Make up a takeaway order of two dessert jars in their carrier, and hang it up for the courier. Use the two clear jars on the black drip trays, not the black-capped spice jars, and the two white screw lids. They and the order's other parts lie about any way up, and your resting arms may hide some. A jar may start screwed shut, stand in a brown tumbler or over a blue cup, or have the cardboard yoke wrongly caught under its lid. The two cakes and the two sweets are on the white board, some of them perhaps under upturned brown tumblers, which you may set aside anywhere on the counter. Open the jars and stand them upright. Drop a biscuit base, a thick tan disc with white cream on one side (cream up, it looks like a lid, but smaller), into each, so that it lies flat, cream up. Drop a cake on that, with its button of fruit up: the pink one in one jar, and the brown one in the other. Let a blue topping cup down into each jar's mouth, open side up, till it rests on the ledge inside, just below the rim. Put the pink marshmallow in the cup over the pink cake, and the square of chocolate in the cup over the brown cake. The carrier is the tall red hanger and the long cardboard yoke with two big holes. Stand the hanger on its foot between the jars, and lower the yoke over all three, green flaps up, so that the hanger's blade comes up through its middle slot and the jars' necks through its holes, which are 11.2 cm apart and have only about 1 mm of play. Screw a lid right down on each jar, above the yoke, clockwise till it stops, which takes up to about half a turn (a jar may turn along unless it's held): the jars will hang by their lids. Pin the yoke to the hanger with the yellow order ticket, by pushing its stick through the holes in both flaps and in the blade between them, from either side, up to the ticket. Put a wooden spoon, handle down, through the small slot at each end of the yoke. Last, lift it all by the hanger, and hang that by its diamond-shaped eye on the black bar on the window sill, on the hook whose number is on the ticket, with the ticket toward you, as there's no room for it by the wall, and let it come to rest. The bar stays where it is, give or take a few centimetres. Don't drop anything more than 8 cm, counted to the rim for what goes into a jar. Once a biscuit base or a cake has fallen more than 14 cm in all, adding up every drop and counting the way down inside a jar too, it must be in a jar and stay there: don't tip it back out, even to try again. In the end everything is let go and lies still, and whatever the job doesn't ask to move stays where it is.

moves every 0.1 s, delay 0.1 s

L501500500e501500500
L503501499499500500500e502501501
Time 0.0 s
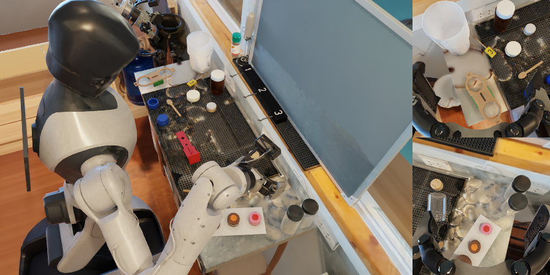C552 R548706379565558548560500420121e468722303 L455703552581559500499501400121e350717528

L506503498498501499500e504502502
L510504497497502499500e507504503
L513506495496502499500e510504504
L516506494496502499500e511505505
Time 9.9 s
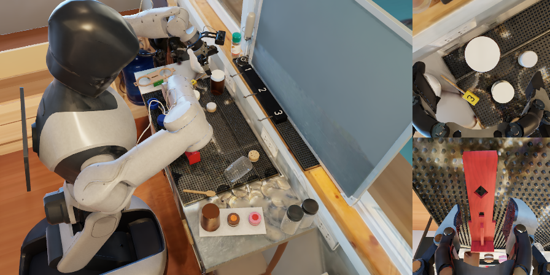C552 R478764454506599487591500541059e488668392 L509733533558581493488500401121e396695544

R501506499
R500506499
R500505499
R500504500500499500460
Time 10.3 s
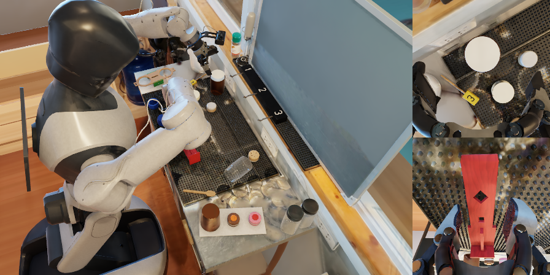C552 R478766454506599487591499541059e487667393 L509733533558581493488500401121e396695544

R499502500500499500460
R499501500500499500460
R499501500500499500467
R499501500500500500467
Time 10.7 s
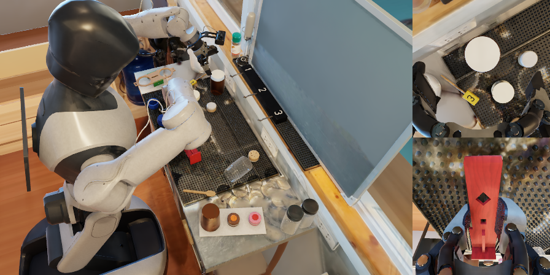C552 R478767454507599487591499541034e487667393 L509733533558581493488500401121e396695544

R499501500500500500467
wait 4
R499485500
R499470500
R506455503505501500490
R510450504509503500490
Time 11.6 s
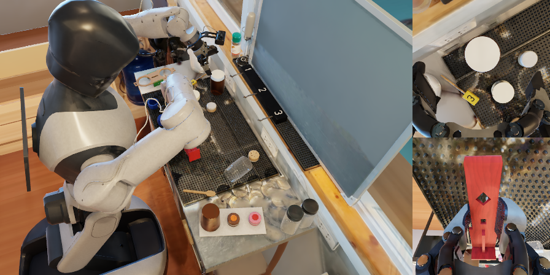C552 R477760454506599488591500542034e487664391 L509733533558581493488500401121e396695544

R515451504514505500490
R518455505517506500490
R520465506519507500490
R519473507519507500490
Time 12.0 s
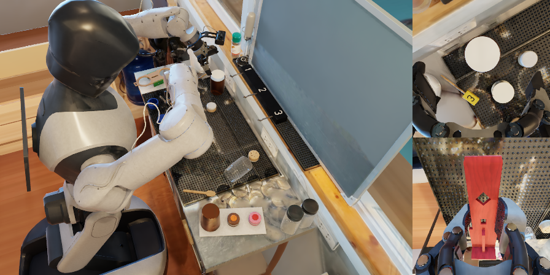C552 R483742456505600508594493535034e489657377 L509733533558581493488500401121e396695544

R518484505519506501490
R518491505519506501490
R518497504518507502490
R517499504518507502490
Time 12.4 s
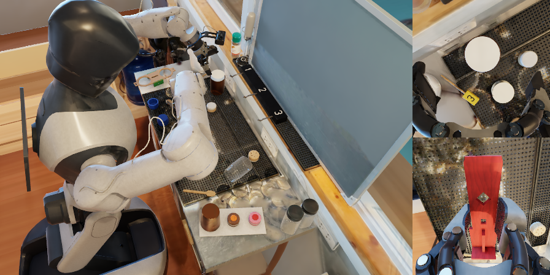C552 R490736460506594535596485523034e492658362 L509733533558581493488500401121e396695544

R517500503518507502490
R517501503518506502490
R518501503517506502490
R517501503517507502490e508529473
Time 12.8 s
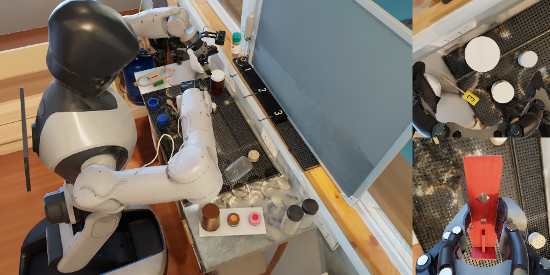C552 R496735463509581558598482510034e495665350 L509733533558581493488500401121e396695544

R517501503518507502490e507531474
R515501503518506502490
R517501503518507502490
R517502503518507502490
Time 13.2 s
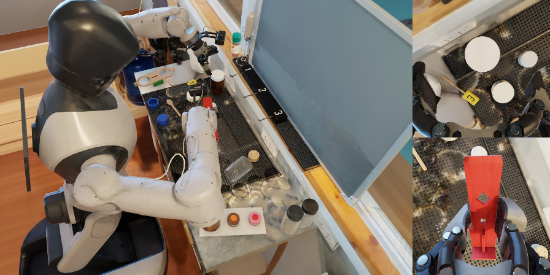C552 R503735465514563576598482497034e497675341 L509733533558581493488500401121e396695544

R517503503517506502490
R517504503517506502490
R518503503517507502490e502533491
R518504503517507502490e501534493
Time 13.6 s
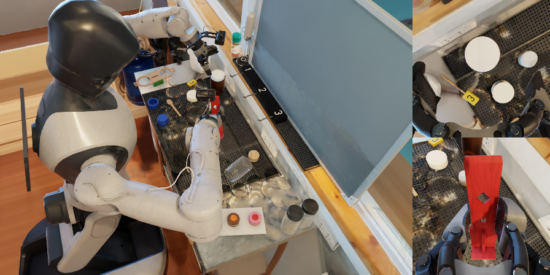C552 R510734468520541589598486484034e498685336 L509733533558581493488500401121e396695544

R518502504518506503490
R518504503518506502490
R519503503518507502490
R517504504517507502490
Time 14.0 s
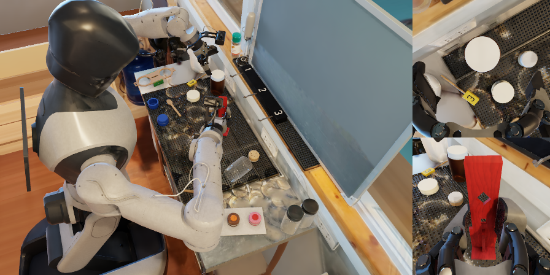C552 R517733469527516595596494473034e499697335 L509733533558581493488500401121e396695544

R511510504511504501490
R505515502505502501490
R504513501503501501490
R503510501503501501490
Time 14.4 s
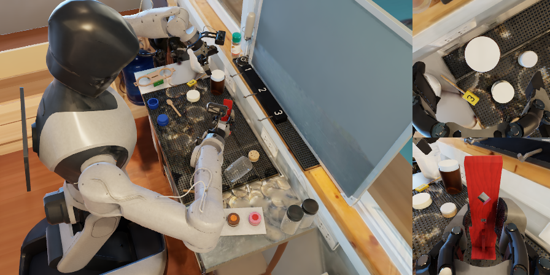C552 R521737471532503595595500468034e499705338 L509733533558581493488500401121e396695544

R502507501
R501506501
R501505500
R501506500
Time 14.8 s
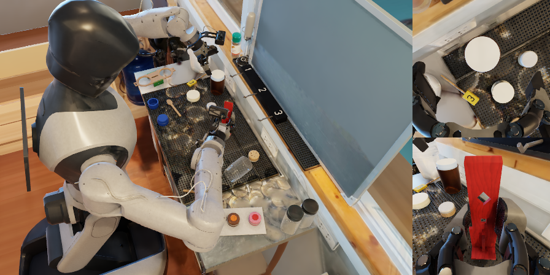C552 R521739471533501594594502467034e499708339 L509733533558581493488500401121e396695544

R500507500
R500506500e498508499
R500504500500500500514e498507499
R502503499499501500512
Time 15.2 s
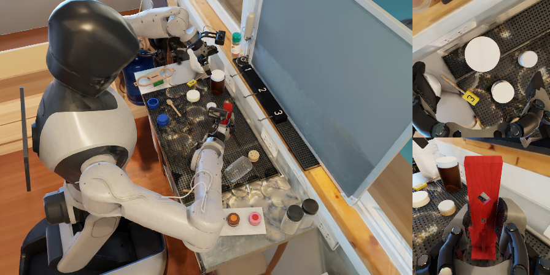C552 R521741471533500594594501467035e499710339 L509733533558581493488500401121e396695544

R502503499499501500510
R501502499
hold
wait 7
R497496490 L502505500500500500477
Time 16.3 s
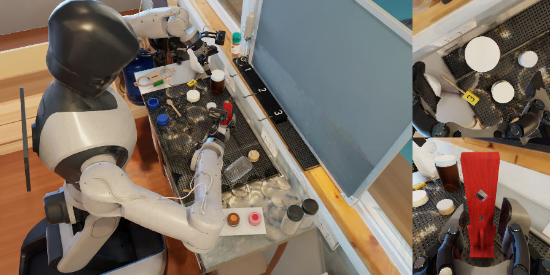C552 R521742471534501594594501466045e498710338 L509733533558581493488500401121e396695544

R493491480 L504510499500501500477
R493489475 L505514499500501500469
R495491478 L505514500500501501481
R496493482 L504512500500501501489
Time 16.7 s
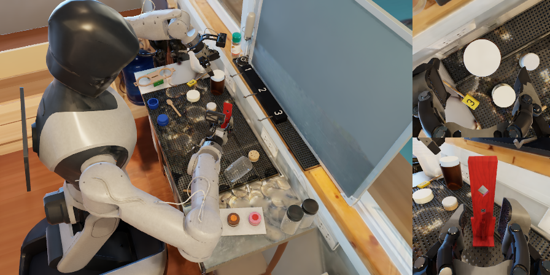C552 R519739464533501594594502467045e496708332 L511736532558581493487500401088e397696543

R498496490 L502507500
R500498496 L502508499
L504510499
L504511499
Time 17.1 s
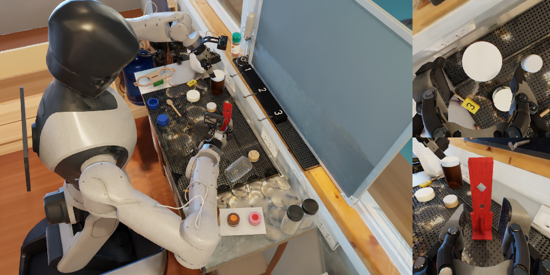C552 R518737460534501594594501466045e495707328 L512739532558581492486500401082e398697543

L502507500
L502506500
L502506501
L502507500
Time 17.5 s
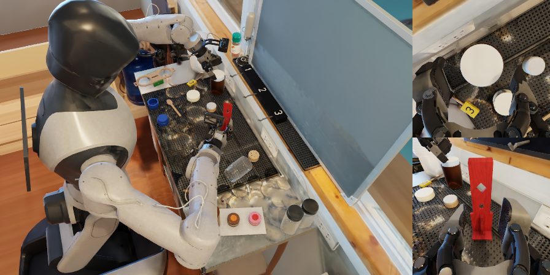C552 R518737460534501594594501466045e495707328 L513742532558581492486500401082e399698543

L502506500
L502506500
L502506500
L501505500500500500460
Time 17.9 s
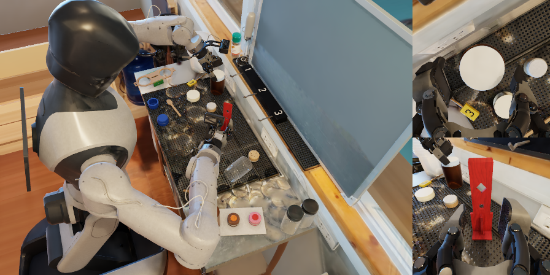C552 R518737460534501594594501466045e495707328 L514743532558581492486500401082e399698543

L501503500500500500460
L500502500500500500460
L500501500500500500460
L500501500500500501460
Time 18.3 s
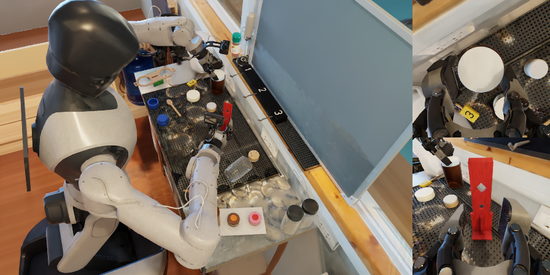C552 R518737460534501594594501466045e495707328 L514744532558581492486500401059e400699543

L500502500500500501460
L500501500
L499501500
hold
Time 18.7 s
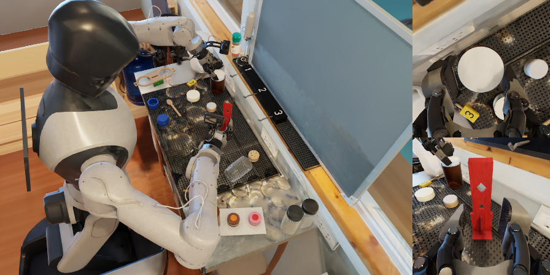C552 R518737460534501594594501466045e495707328 L514744532558581492486500401059e400699543

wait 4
L500489500
L500477500
L503467501
L503464501
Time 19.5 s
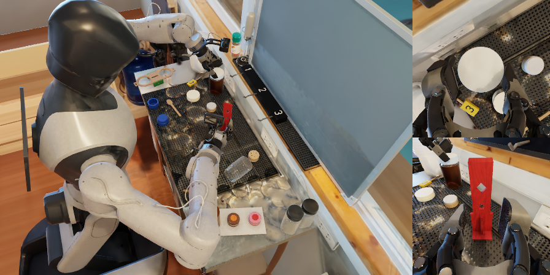C552 R518737460534501594594501466045e495707328 L513739532556582492486500401059e400697543

L503465500
L504465499
L503465499
L503465500
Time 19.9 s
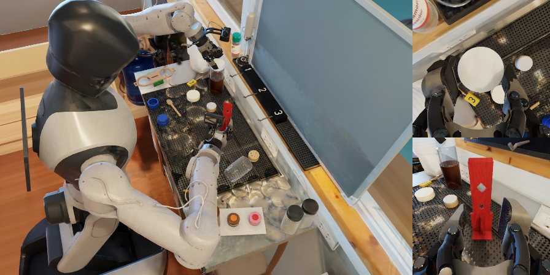C552 R518737460534501594594501466045e495707328 L513727532556582492486500401059e402694543

L498474489500503498490
L493482478500507498490
L489491471500509499490e491491502
L488495469500509499490e490490502
